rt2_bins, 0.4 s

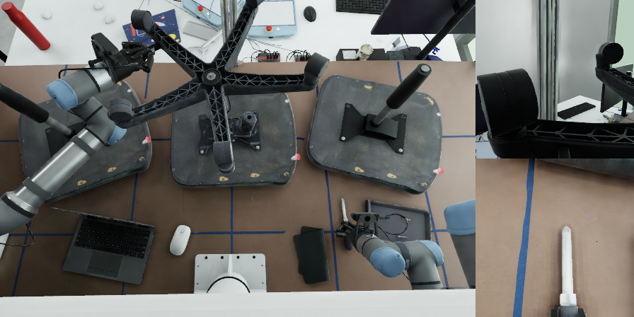R 219 -449 18, 42 -1 -91, -2 -100 0, 23. L 734 214 426, 67 -71 -21, -73 -69 0, 0. Camera 124 -29 1131, 32 0 -95, -2 -100 0

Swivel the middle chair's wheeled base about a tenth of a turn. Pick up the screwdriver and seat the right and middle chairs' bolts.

0 128 128 128 128 128 128 255 146 110 129 126 126 98 255
